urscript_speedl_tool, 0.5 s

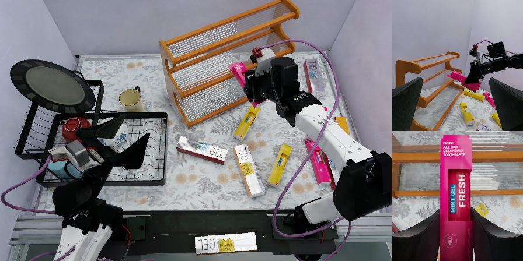R 162 726 589, -40 46 79, 89 0 45, 36. L -166 579 351, 50 -58 64, 72 -13 -68, 91. Camera 941, -2 86 50, 100 2 0

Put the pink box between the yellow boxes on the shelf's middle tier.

speedl(in_tool([0.000, 0.000, 0.001, 0.00, 0.00, 0.00]), a=5) # right
rq_move(172) # right
speedl(in_tool([0.000, 0.000, 0.000, 0.00, 0.00, 0.00]), a=5) # left
rq_move(0) # left
